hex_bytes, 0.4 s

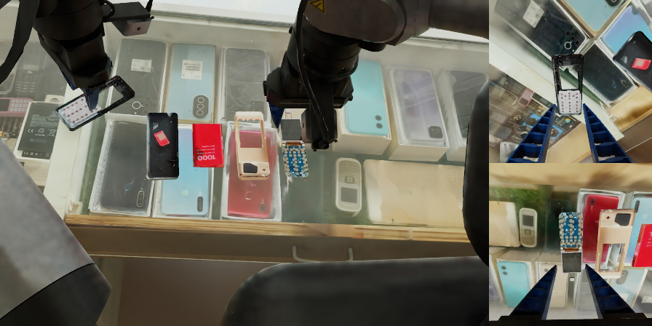R 156 664 463, 0 100 0, -100 0 -8, 47. L -167 649 474, 0 100 0, 65 0 -76, 42. Camera 690, 10 86 50, 99 -12 0

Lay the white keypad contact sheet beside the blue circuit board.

86F79F72575E80380668E7E980482A80080080095D
